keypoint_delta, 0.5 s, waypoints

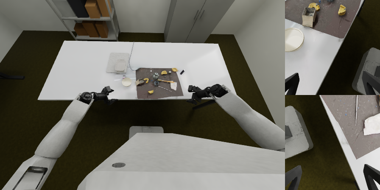R 384 697 248, -39 91 16, 39 1 92, 89. L -229 696 256, 66 67 34, 46 0 -89, 89. Base. Head 0 69. Camera 893, 0 94 35, 100 0 0

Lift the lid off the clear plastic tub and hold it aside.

R500500500500500500500500500 L500500500500500501500500501 B525504500
